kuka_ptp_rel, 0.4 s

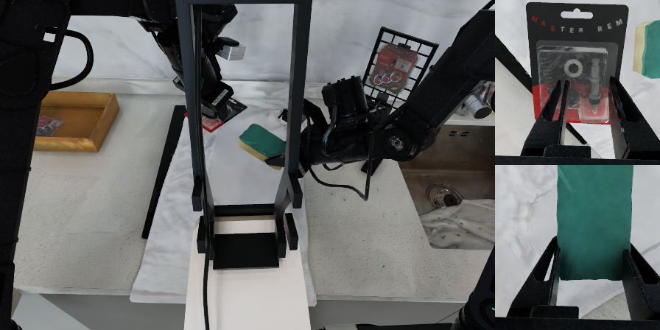R joints 37 96 -30 -41 5 -19, 304 -76 129, 47 62 -63, 79 -61 -1, 46. L joints -44 115 -112 51 13 5, 371 46 182, 25 -23 -94, -68 -73 0, 32. Camera -110 12 579, 65 -4 -76, -4 -100 2

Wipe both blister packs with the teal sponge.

R: PTP_REL {A1 2.57, A2 4.93, A3 -12.17, A4 6.91, A5 -1.73, A6 0.84}
R: GRIP(0.6)
L: PTP_REL {A1 0.01, A2 -0.03, A3 -0.09, A4 -0.12, A5 -0.07, A6 0.03}
L: GRIP(0.0)
